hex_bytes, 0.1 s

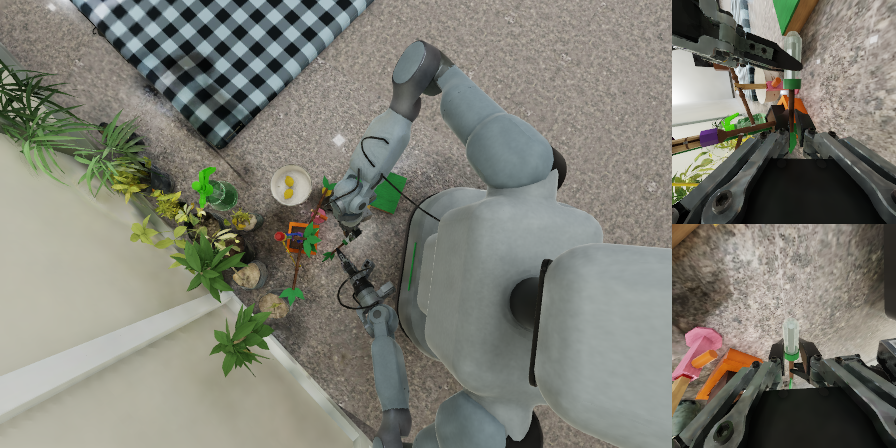R 36 1138 14, 1 92 -40, 63 -32 -71, 20. L -3 1136 -30, -48 50 72, 34 86 -38, 9. Camera 1251, -1 100 6, 100 1 0

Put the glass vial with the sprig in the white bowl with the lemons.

800800800800800800FFF7F87FE8008037F67FAC43
